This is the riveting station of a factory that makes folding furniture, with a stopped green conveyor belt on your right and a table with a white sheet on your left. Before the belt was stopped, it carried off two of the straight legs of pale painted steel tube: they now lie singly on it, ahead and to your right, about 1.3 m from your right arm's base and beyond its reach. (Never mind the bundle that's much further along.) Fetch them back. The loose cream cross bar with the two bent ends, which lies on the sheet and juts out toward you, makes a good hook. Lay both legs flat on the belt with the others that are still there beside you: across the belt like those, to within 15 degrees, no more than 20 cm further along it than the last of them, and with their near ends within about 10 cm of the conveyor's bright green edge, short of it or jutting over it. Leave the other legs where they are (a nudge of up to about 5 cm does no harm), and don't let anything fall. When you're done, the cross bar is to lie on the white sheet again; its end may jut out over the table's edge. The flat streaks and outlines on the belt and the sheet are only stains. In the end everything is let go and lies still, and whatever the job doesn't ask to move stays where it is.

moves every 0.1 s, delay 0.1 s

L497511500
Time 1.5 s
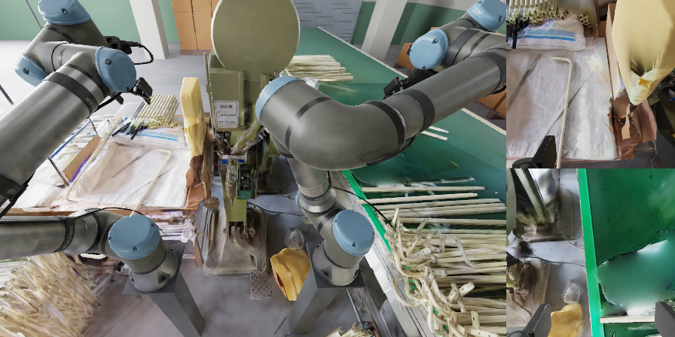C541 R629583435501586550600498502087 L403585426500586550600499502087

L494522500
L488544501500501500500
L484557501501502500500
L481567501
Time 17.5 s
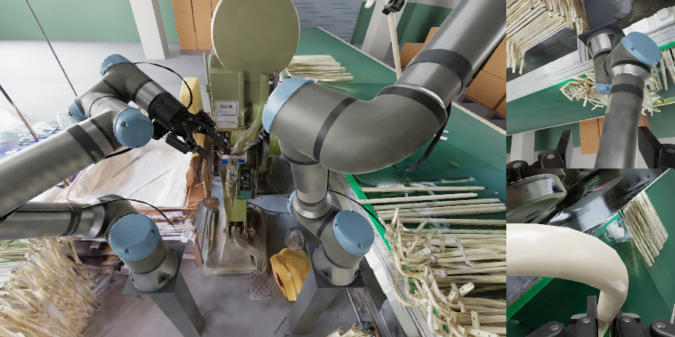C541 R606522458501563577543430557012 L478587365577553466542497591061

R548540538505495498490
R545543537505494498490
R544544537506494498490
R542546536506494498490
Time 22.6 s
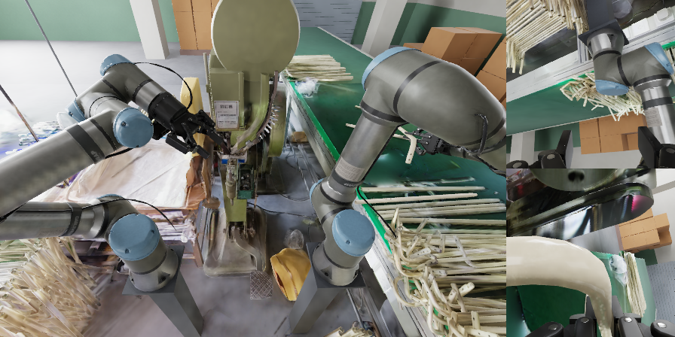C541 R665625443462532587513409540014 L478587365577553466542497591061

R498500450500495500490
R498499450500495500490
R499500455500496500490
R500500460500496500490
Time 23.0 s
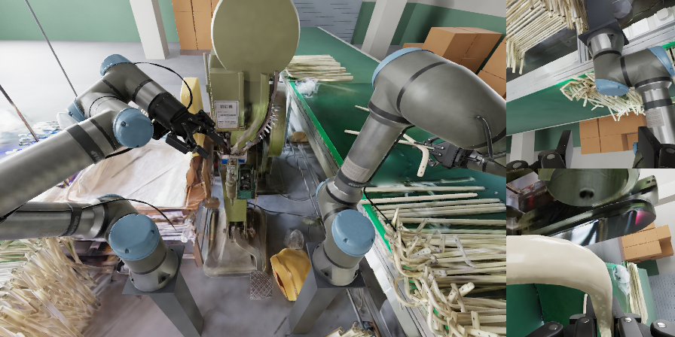C541 R665624425457532584510409540014 L478587365577553466542497591061

R500501467499496501490
R500500470500496501490
R499500478
R499500484
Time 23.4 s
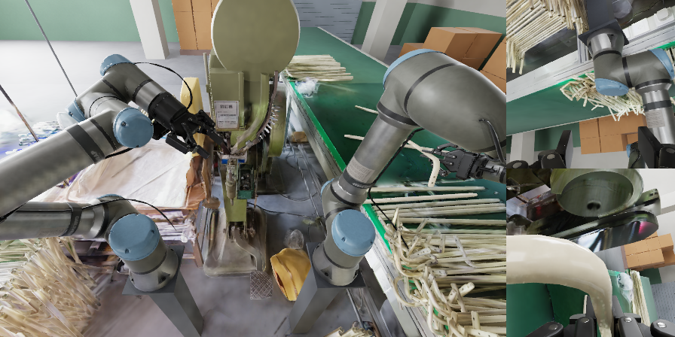C541 R665625414453532582508409540014 L478587365577553466542497591061

R499500493
R499500497
hold
hold
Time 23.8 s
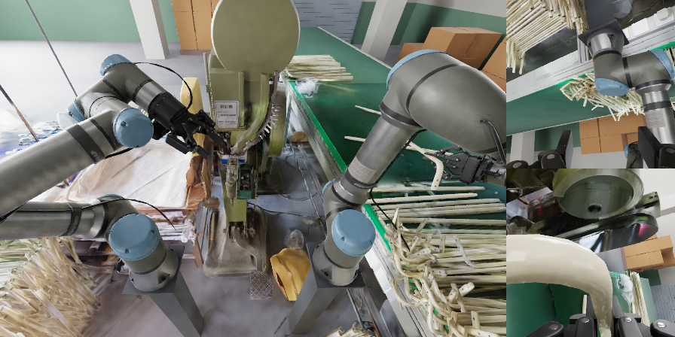C541 R665625412453532582508409540013 L478587365577553466542497591061

hold
hold
R501500495499499500490
R503500491499498500490
R511501479500495500490
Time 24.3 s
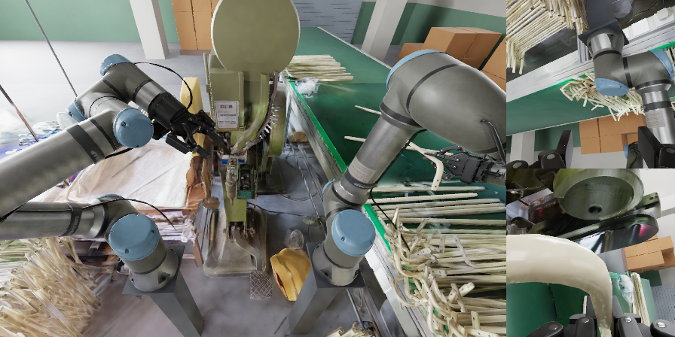C541 R665624411452533581508409541014 L478587365577553466542497591061

R517502470500493500490
R531502456500490500490
R540501448500488500490
R549500443500487500490
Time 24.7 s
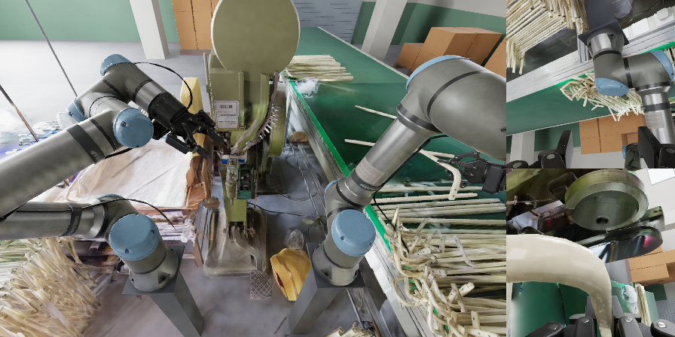C541 R675625397443533575503409542014 L478587365577553466542497591061

R549500444500486500490
R545501447500488500490
R540502448501489500490
R532501450500492500490
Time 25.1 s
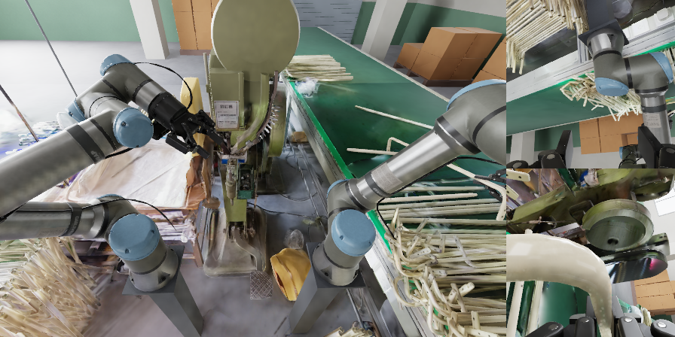C541 R692625377432533565496409541014 L478587365577553466542497591061

R529501451500493500490
R524501453500494500490
R523501453500494500490
R516501453500496500490
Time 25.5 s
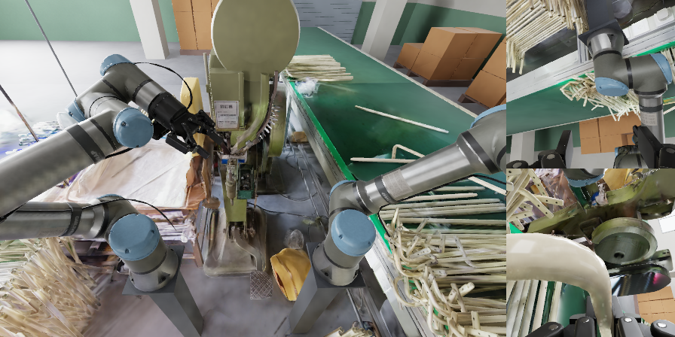C541 R701625359426533559493409541014 L478587365577553466542497591061

R511501453500497500490
R503501453
R499501453500500500490
R494501457
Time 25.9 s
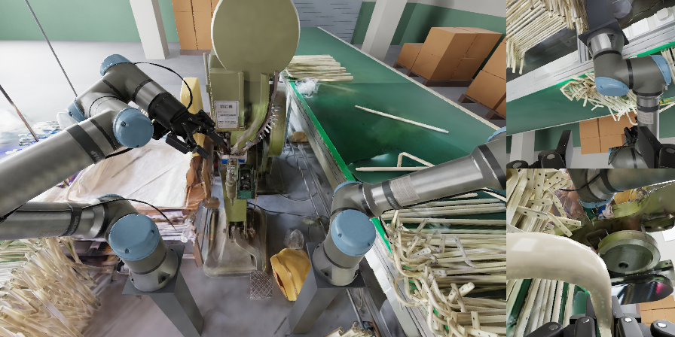C541 R703625341425533557492409541014 L478587365577553466542497591061

R494501460500502500490
R494501466
R494501469
R496501478500501500490
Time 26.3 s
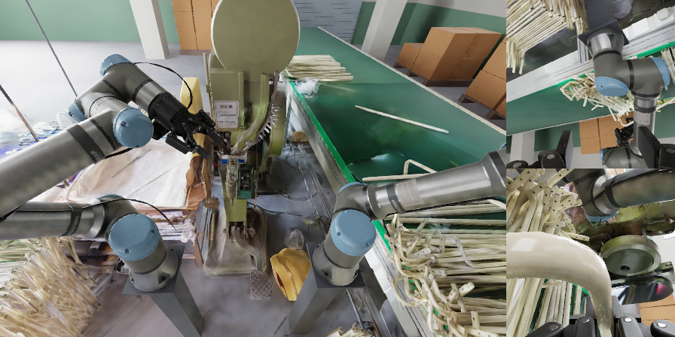C541 R701625328426533558492409541014 L478587365577553466542497591061

R497500484
R499500493
R500501497
hold
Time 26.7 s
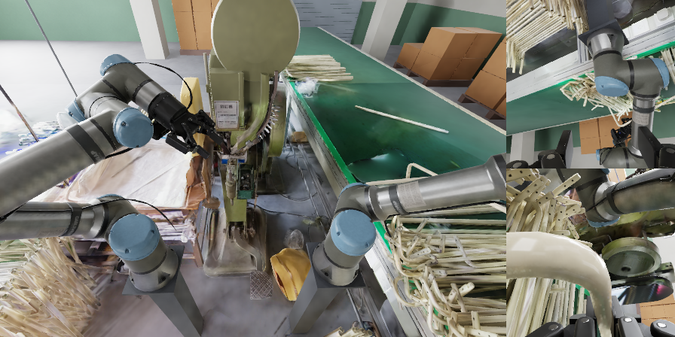C541 R700625324426533559493409541014 L478587365577553466542497591061

hold
hold
hold
hold
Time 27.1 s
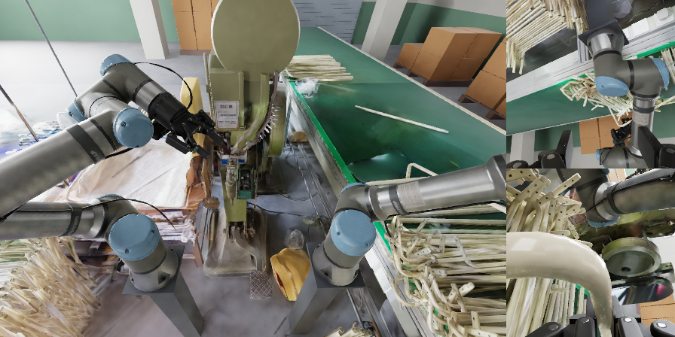C541 R700625324426533559493409541014 L478587365577553466542497591061

hold
hold
hold
hold
R500493507502500500490
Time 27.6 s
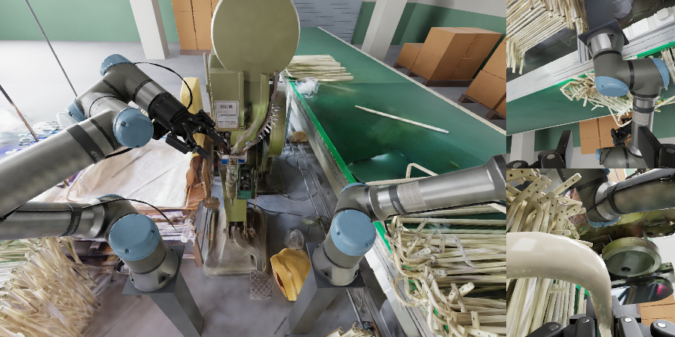C541 R700625324426533559493409541014 L478587365577553466542497591061

R500487513
R499474525504501501490
R497465532504501500490
R493457539504502500490
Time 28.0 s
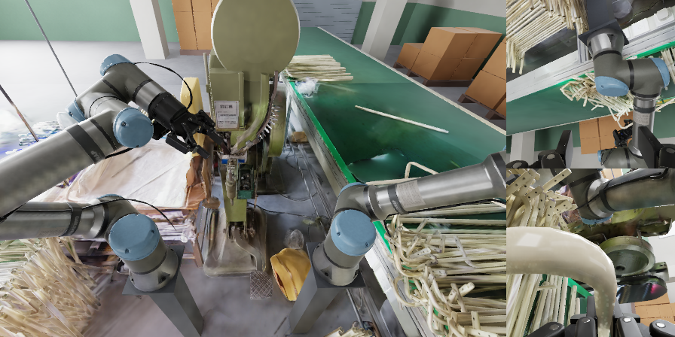C541 R700618331427530561494407537013 L478587365577553466542497591061

R490457542503502500490
R489464548501504500490
R490472554501505500490
R492483561500506500490
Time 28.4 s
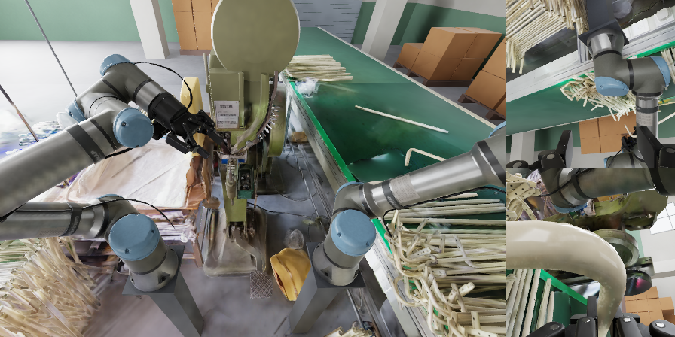C541 R697605348430529565495407536012 L478587365577553466542497591061

R493489565500507500490
R494495569500508500490
R494496570500508500490
R495498570500507500490
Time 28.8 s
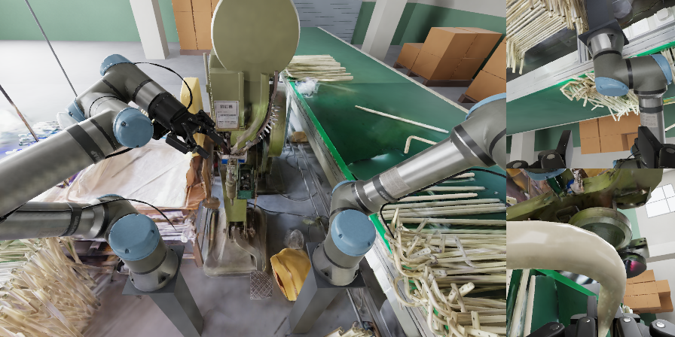C541 R696603373436528572499407536012 L478587365577553466542497591061

R494498570500507500490
R494498570500508500490
R494498570500508500490
R495498570500508500490
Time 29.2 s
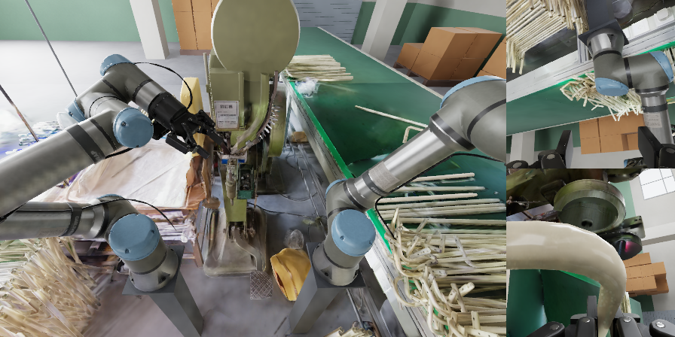C541 R694602399444529578502407536012 L478587365577553466542497591061

R495499570500507500490
R495498570500508500490
R494498570500508500490
R494498570500508500490
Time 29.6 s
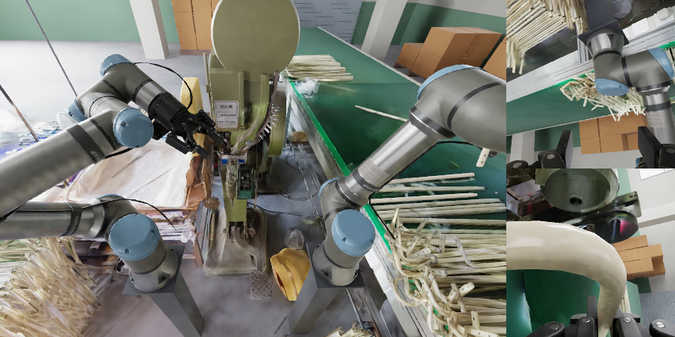C541 R693602428453529583506407535012 L478587365577553466542497591061

R494499570500507500490
R495499569500507500490
R494498569500508501490
R494498569500508501490
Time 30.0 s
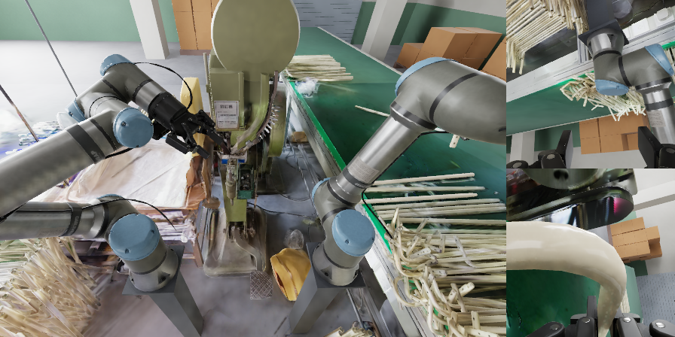C541 R692603450460529587509407535012 L478587365577553466542497591061

R494498568500508500490
R495498564500507500490
R494498560500507500490
R495499560500506501490
